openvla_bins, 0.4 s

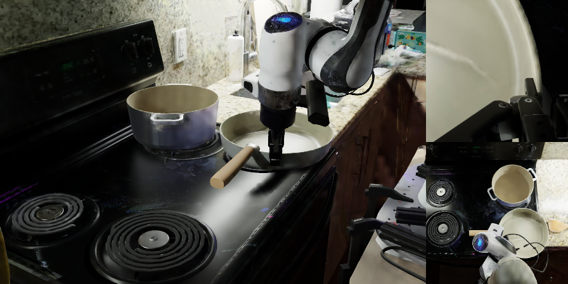R 142 41 1113, 4 77 64, -12 64 -76, 5. Camera 594, 0 -91 -41

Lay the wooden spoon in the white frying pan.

129 129 128 128 129 128 141
